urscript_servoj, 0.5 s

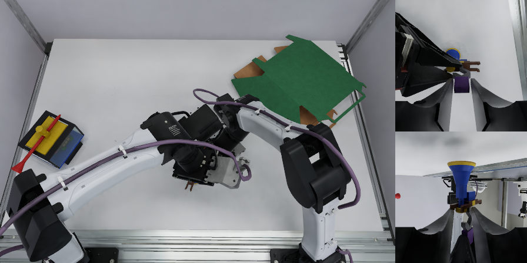R joints 30 122 85 -63 -46 74, 233 -5 89, -47 56 -68, -77 -64 1, 26. L joints -52 104 90 -64 18 56, 210 6 141, -14 -36 -92, -94 34 1, 20. Camera 1 -7 860, 42 0 -91, 1 -100 0
servoj([0.5177, 2.1272, 1.4769, -1.1071, -0.8073, 1.2981]) # right
rq_move(180) # right
servoj([-0.9134, 1.8069, 1.5770, -1.1228, 0.3185, 0.9755]) # left
rq_move(198) # left

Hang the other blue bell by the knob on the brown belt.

servoj([0.4086, 2.1640, 1.6304, -1.2708, -0.7812, 1.2258]) # right
rq_move(164) # right
rq_move(255) # left
